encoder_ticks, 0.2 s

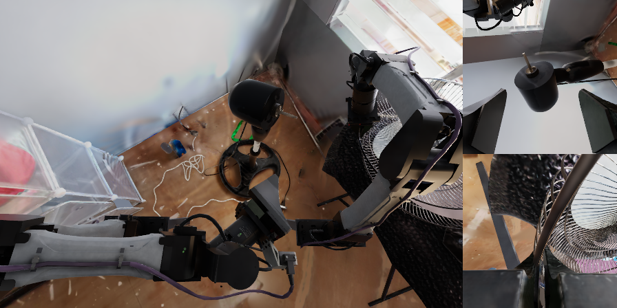R joints -6 118 91 -72 24 6, 312 -408 80, -18 -39 -90, -13 -90 41, 2. L joints -94 82 53 4 -39 67, 107 -85 236, 58 -75 -32, -30 17 -94, 87. Camera 57 -9 726, 27 2 -96, 2 -100 -2
1980,3391,3084,1231,2319,2113,2,982,2975,2652,2096,1602,2807,87

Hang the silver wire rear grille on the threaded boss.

1979,3392,3089,1237,2315,2108,0,926,2964,2617,2171,1561,2848,87
